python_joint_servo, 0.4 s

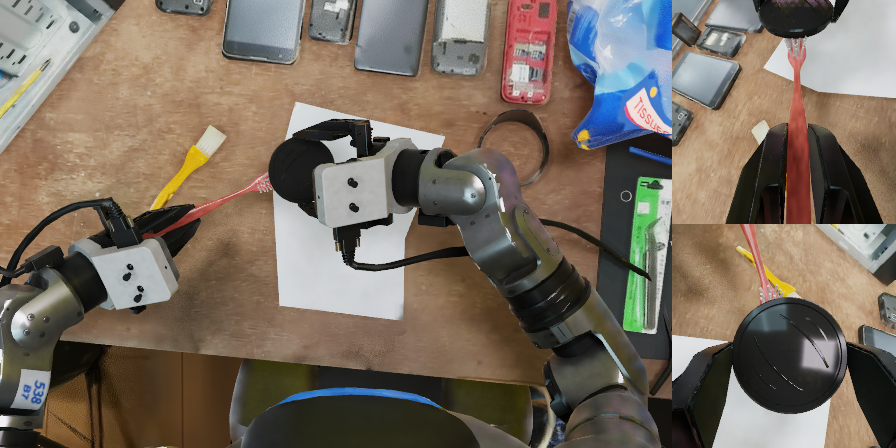R joints -28 -14 28 -8 -15 15 59, 238 62 81, 10 85 -52, 96 6 29, 61. L joints 25 56 16 -22 -11 -10 -46, 194 171 89, 49 -67 -56, -87 -31 -38, 11. Camera 168 3 878, 3 4 -100, 0 -100 -4
right.servo_j([-0.488, -0.244, 0.481, -0.134, -0.256, 0.255, 1.029])
right.gripper.move(0.061)
left.servo_j([0.437, 0.978, 0.279, -0.390, -0.197, -0.176, -0.809])
left.gripper.move(0.011)

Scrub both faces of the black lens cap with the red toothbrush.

right.servo_j([-0.488, -0.244, 0.481, -0.134, -0.256, 0.256, 1.029])
right.gripper.move(0.020)
left.servo_j([0.465, 0.985, 0.310, -0.402, -0.206, -0.180, -0.817])
left.gripper.move(0.000)
